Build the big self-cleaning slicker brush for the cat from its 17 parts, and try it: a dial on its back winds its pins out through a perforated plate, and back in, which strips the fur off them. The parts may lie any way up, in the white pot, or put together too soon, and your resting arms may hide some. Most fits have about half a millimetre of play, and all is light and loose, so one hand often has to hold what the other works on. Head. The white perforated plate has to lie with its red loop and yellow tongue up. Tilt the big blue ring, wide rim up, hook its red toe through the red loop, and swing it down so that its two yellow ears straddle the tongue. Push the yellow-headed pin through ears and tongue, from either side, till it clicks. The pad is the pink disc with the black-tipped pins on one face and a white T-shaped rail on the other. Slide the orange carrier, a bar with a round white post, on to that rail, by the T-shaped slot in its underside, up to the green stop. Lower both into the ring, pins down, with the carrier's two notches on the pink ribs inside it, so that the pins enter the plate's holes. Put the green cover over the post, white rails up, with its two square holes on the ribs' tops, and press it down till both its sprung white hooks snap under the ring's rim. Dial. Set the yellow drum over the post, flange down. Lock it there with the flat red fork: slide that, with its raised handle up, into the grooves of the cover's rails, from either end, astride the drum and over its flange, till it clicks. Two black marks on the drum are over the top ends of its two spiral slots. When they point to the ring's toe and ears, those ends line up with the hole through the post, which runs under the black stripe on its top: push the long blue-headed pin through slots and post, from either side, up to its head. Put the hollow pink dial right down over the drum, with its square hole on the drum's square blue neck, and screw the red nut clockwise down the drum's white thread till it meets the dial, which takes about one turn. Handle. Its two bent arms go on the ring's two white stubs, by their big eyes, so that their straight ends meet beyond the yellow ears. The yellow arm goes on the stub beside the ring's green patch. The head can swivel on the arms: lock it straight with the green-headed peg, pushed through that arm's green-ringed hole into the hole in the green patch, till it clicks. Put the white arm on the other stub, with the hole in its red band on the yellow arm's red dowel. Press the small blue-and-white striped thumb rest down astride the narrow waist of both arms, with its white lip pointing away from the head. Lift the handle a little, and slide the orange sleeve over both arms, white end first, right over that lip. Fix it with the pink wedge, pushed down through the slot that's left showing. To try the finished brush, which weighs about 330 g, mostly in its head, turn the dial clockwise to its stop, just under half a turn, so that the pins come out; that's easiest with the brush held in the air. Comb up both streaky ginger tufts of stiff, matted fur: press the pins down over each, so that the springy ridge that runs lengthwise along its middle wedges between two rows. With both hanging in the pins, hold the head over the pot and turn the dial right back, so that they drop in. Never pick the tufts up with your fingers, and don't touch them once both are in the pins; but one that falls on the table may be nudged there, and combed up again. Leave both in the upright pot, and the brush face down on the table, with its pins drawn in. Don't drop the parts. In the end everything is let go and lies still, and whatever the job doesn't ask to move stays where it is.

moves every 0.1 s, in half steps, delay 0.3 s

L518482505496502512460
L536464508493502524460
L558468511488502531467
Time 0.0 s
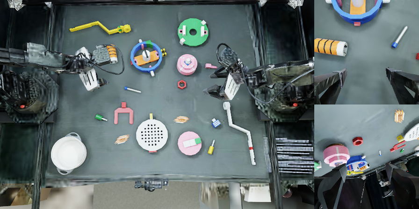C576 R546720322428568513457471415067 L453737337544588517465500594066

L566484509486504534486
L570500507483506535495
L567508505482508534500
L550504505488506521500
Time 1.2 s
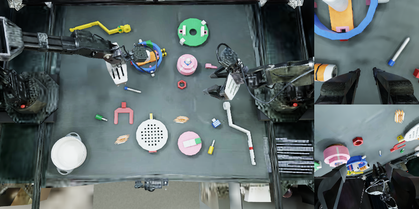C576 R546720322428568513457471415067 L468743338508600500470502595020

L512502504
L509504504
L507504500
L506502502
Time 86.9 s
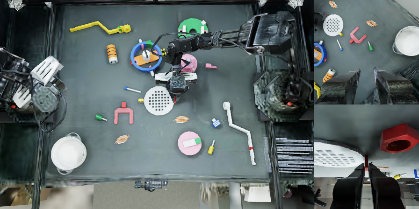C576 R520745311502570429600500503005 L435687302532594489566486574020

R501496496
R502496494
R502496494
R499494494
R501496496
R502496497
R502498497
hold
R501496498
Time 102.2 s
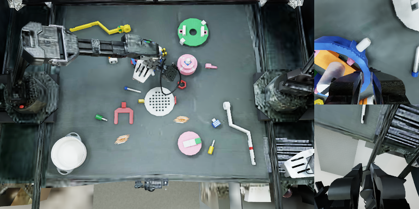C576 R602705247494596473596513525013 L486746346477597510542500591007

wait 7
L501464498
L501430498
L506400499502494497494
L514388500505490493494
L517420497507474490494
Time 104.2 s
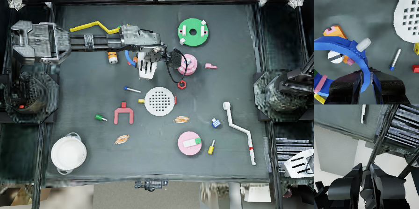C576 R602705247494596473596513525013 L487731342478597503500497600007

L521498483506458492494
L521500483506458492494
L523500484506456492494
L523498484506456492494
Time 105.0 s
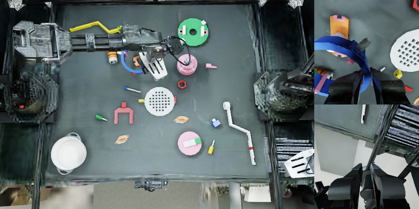C576 R602705247494596473596513525013 L492731337485599497445494583007

L521500483503456495494
L523500484503456495494
L523498484503456495494
L523498484505458496494
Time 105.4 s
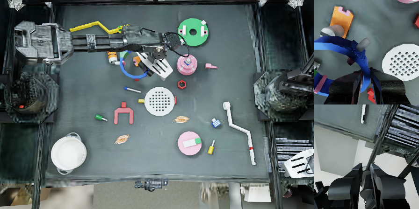C576 R602705247494596473596513525013 L494732334488599494424494564007

L523498484505458496494
L523498484502456497494
L523498484502456497494
L522496486502456497494
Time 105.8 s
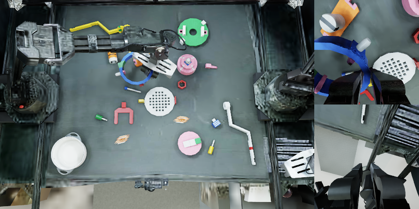C576 R602705247494596473596513525013 L497732331490599492409494540007

L522498486502456497494
L523498484502456497494
L523498484503456499494
L523498484503456499494
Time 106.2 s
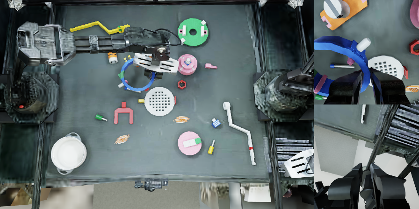C576 R602705247494596473596513525013 L500732329493599489401495513007

L522496486501456498494
L520498485500456500494
L522498486500456500494
L521498488500456500494
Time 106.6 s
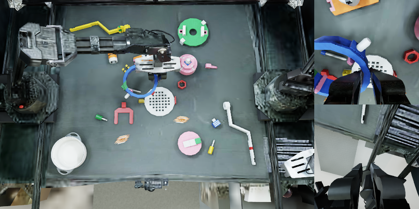C576 R602705247494596473596513525013 L503732326496599487402494484007

L522498486500458500494
L524496487499456502494
L522498486499456502494
L522498486501456503494
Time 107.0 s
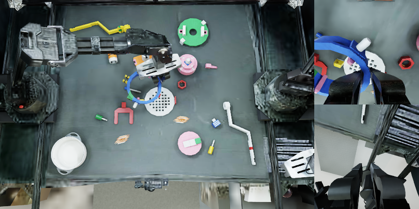C576 R602705247494596473596513525013 L505733324499599484410492457007

L520502485501456503494
L516514487499468502494
L513526492500480500494
L508532496500488500494
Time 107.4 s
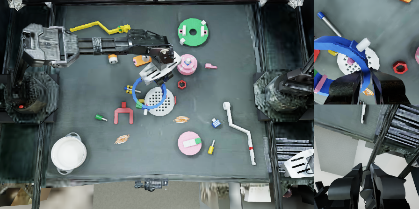C576 R602705247494596473596513525013 L508733323500598483426488433007

L502528494502492501494
L499526494
L498522496
L497518493
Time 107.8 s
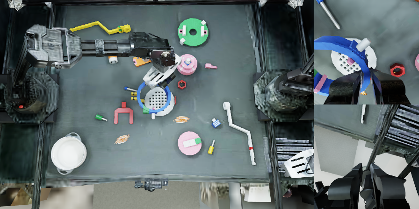C576 R602705247494596473596513525013 L511737322503598482433489427007

L498518496
L495520497
L495518497
L496516495
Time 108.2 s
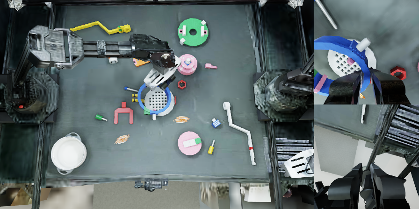C576 R602705247494596473596513525013 L511739322503598482434489426007

L496512495
L496508495
L496504495
L496504495
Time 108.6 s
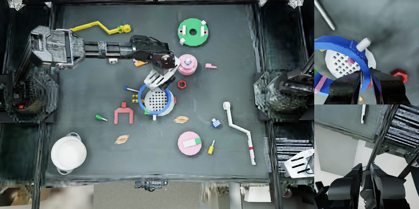C576 R602705247494596473596513525013 L511741322503598482434489426007

L496504495
L496504495
L496504495
L496504495
L496504495
L495504497
L498502496
L497502498
L498502496
L498502496
L498504496
L498502496
L498502496
L498502496
L498502496
L497502498
L498502496
L498502496
L498502496
L498502496
L498502496
L503506495502500504494
L508510496501500506494
L512508496503500507494
L512500496
L512500496
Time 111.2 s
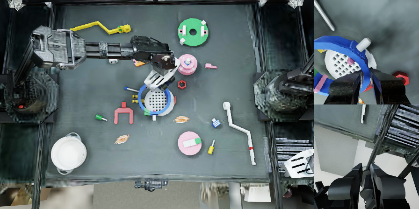C576 R602705247494596473596513525013 L511743322501598482434487426007

L515498496
L517496500
L517496497
L512496496
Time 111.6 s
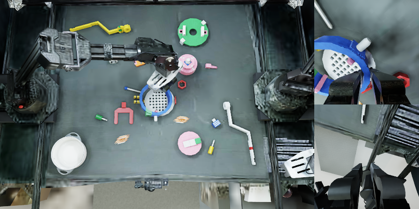C576 R602705247494596473596513525013 L512744322499598482435485426007

L508496496
L505496496
L505496496
L504498498
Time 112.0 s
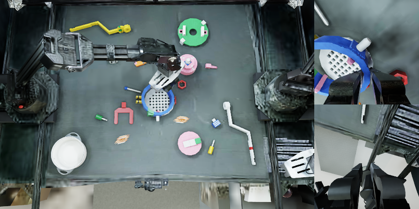C576 R602705247494596473596513525013 L514744322499598482434485426007

hold
hold
hold
L502498504
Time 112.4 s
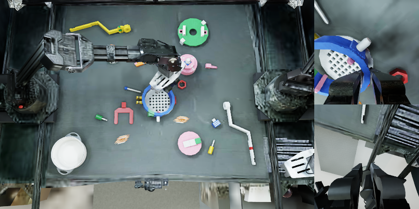C576 R602705247494596473596513525013 L514744321499598483434486426007

L501498506499500502494
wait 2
L499500504
L501500506
hold
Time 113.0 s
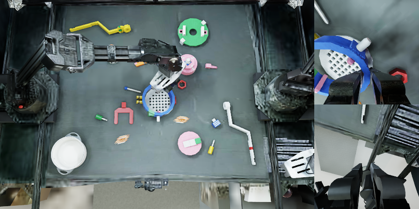C576 R602705247494596473596513525013 L514744321498598483434486426007

L502498504
L499498504
hold
hold
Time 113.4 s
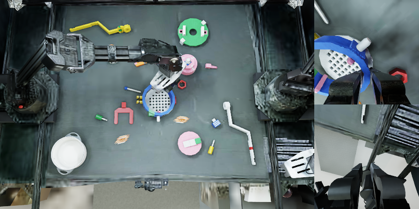C576 R602705247494596473596513525013 L514744321498598483434485426007

L499498504
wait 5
L503498502
L506500502
L509502501
L509504501
L509506501
L510502500
L507502500
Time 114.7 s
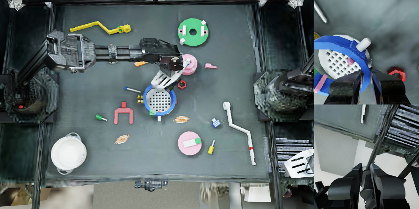C576 R602705247494596473596513525013 L516744322498598482434485426007

L503502499
hold
hold
hold
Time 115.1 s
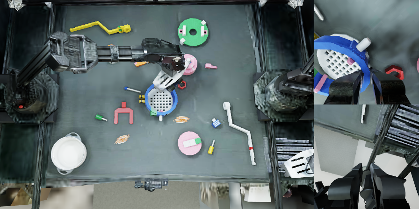C576 R602705247494596473596513525013 L517744322498598482434485426007

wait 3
L503502499499500497494
L504504501499500494494
L503504502500500490494
L499504502500500490494
L499502502500500490494
L499502502500502490494
L499500502501502488494
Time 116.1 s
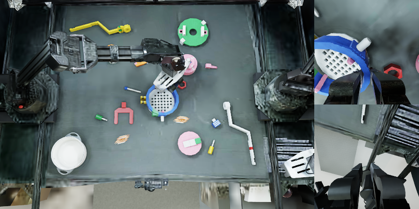C576 R602705247494596473596513525013 L518745322503598482434488426007

L496504502501502491494
L494502501501502491494
L496502502500502490494
L496504502501502488494
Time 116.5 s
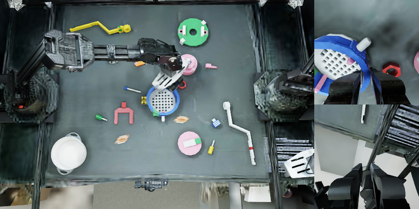C576 R602705247494596473596513525013 L519745322509598482434492426007

L496502502501500488494
L499502502500500493494
L502504501
hold
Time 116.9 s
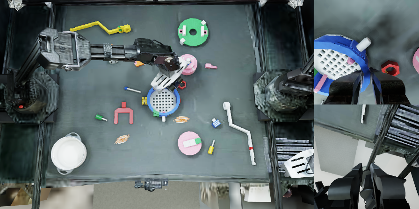C576 R602705247494596473596513525013 L520745322515597482433497426007

hold
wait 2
R472512498511510498519
R445522496524520497519
R423528495532530496511
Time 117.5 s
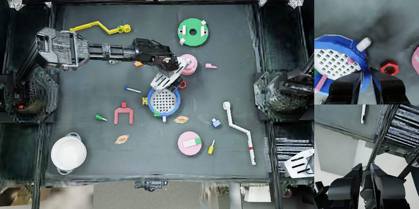C576 R602705247494596473596513525013 L520745322517597482433498426007

R415530497534534497500
R442518499521522498500
R444520503521520498500
R436524504525524495500
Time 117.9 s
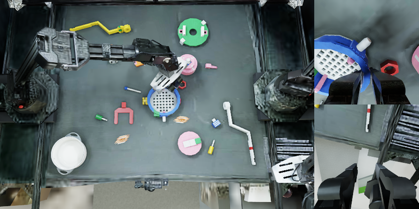C576 R592710246494599491599507514030 L520745322517597482433498426007

R446518504519520496500
R443522509519522496500
R439526511524524497500
R446522511519520496500
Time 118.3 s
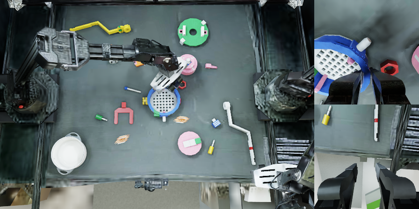C576 R582715247497600506600503503030 L520745322517597482433498426007

R441524518519522496500
R439528521523524494500
R448524520519522496500
R446526526522522496500
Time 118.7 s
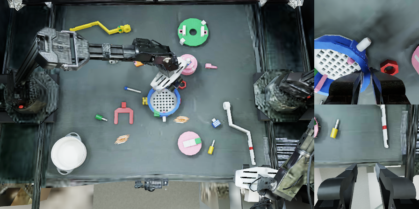C576 R574720248501598518600501492030 L520745322517597482433498426007

R442530528522522496500
R450526526521520495500
R450526531521522495500
R452526530519520496500
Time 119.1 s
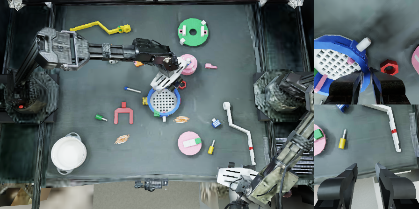C576 R565727252508594532598499479030 L520745322517597482433498426007

R455524530518518495500
R467514523514514497500
R475510519508512498500
R480510515507510500500
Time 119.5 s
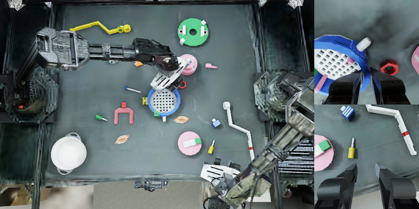C576 R557733257516589543595498468030 L520745322517597482433498426007

R481510516506508499500
R483506515506508499500
R484504513504506501500
R485502511504506501500
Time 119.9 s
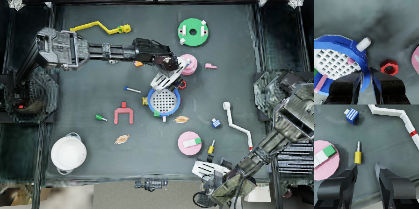C576 R554737259520586547593498463030 L520745322517597482433498426007

R486502510504506501500
R486502513504506501500
R488498511
R490494508
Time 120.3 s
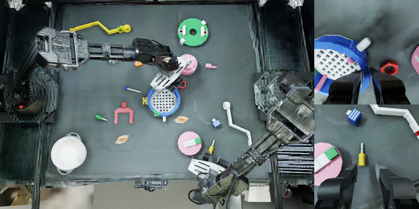C576 R552740261522584549592499460030 L520745322517597482433498426007

R492490504
R495490504
R493490503
R495490504
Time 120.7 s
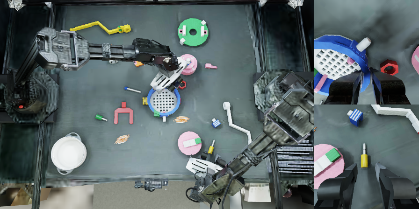C576 R551741262524583550591499459030 L520745322517597482433498426007

R493490503
R493488503
R495490504
R493488503
R495488504
R493488503
R495488504
R495488504
R494490501
R494490501
R496492499
R496492499
R497492501
R496492502
R497492501
R497492501
R497492501
R499492502
R497492501
R497492501
R499504502
R499514504
R500522507
R502522511
R506524512
R506520512
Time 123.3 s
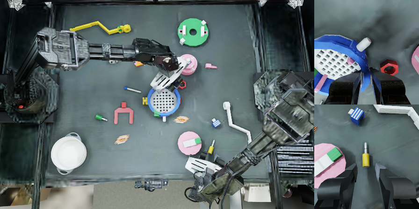C576 R550742262522585549591500459030 L520745322517597482433498426007

R504520512
R506522512
R506522512
R506514512
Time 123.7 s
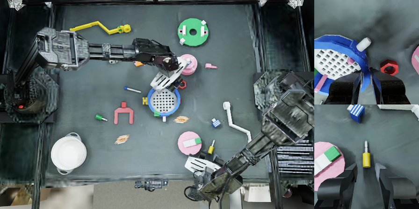C576 R551745262522585548591500459030 L520745322517597482433498426007

R505508511
R506506509
R506506509
R506504509
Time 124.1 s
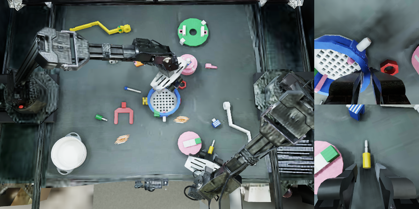C576 R551747263522585548591500459030 L520745322517597482433498426007

R504504508
R504504508
R504504508
R504504508
R504504508
R504504508
R504504508
R504504505
R504504505
R504504505
R504502505
R504502505
R504502505
R504502505
R504502505
R504504505
R504502505
R502502504
R505504506
R504504505
R503506507502502497500
R504508508
R506508509
R506508509502500497500
R506508509
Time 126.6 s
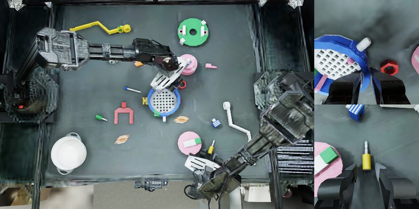C576 R551748264523584549591500458030 L520745322517597482433498426007

R505506506
R504502505
R502498501
hold
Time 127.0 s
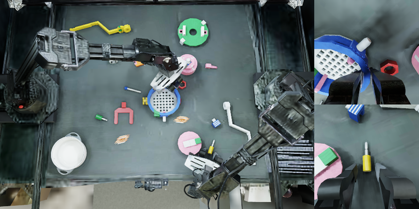C576 R551748264523584550591499458030 L520745322517597482433498426007

hold
hold
hold
hold
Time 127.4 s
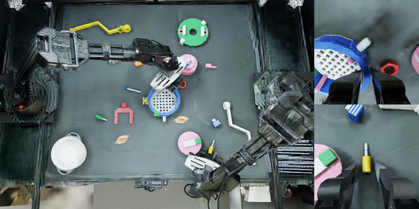C576 R552748264524583550591499458030 L520745322517597482433498426007

hold
R499506502
R500508500
R500508500
R500506500
R500504500
R502504501
R502504501
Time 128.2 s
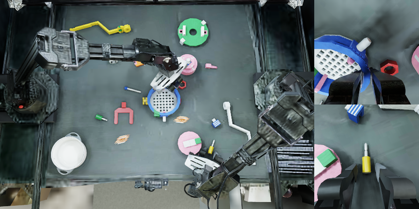C576 R552748265524583550591499458031 L520745322517597482433498426007

R500504500
R500504500
R502504501
R500504500500500500470
R500504500500500500470
R503504499500500500483
R504504498500500500488
R504504498500500500488
R504504498500500500488
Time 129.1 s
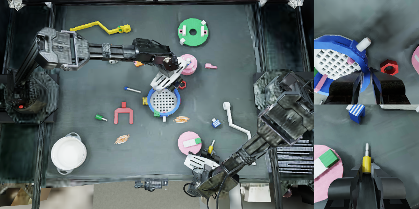C576 R551748265524583551591499458013 L520745322517597482433498426007

R504504498
R504504498
R504504498
R504504498
R504504501
R504504498
R504504498
R504504498
R504504498
R504504498
R502504497
R504504498
R504504498
R504504498
R504504498
R504466498
R504430498
R474422502499494502490
R443430505498488503490
R434448508498486503490
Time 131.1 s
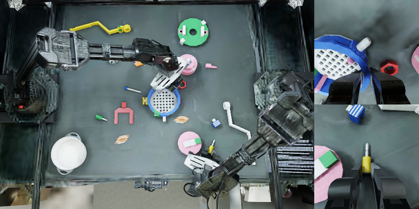C576 R552746266526582552590499457013 L520745322517597482433498426007

R425464514499486504490
R420480518501484506490
R415490517502482504490
R443494512502488501490
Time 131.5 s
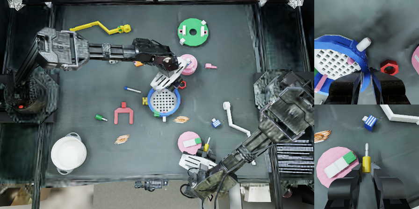C576 R542737267521583552594499465013 L520745322517597482433498426007

R443492516503488502490
R435492521503486502490
R422490524505482503490
R443490519503490502490
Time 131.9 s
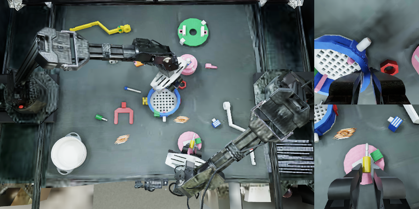C576 R531737269516582555596499473013 L520745322517597482433498426007

R444488525503490502490
R435488528506486502490
R424488533508484503490
R446488526505492503490
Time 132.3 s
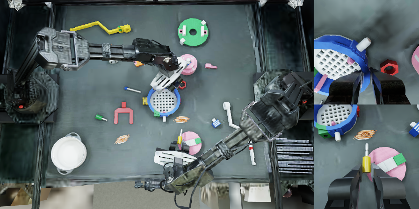C576 R520737273511581558598500482013 L520745322517597482433498426007

R446486529506492502490
R438482533507488500490
R428482540509484501490
R448482532506492502490
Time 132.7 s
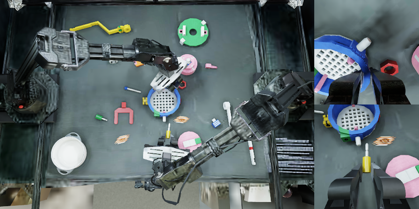C576 R510737279507579561599500489013 L520745322517597482433498426007

R451484536508492503490
R446484540509490501490
R442484542510488500490
R454484534509492501490
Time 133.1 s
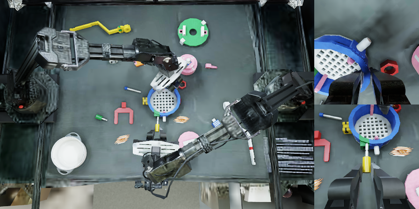C576 R501736285504576565600499496013 L520745322517597482433498426007

R472500522505496503490
R480512511
R485518504
R489516502502498501490
